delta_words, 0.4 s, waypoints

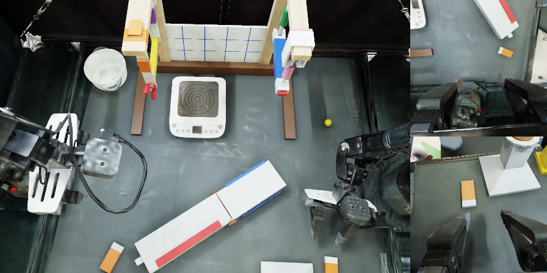R 285 788 43, -17 55 -82, -98 -3 19, 49. L -214 556 135, 17 98 -3, -5 -2 -100, 59. Camera 836, 0 93 36, 100 0 0

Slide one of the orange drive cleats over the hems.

R right 23 down 11 near 14 tipnear 3 ccw 4 tipright 2 close 1 L right 2 down 2 tipleft 1 open 1
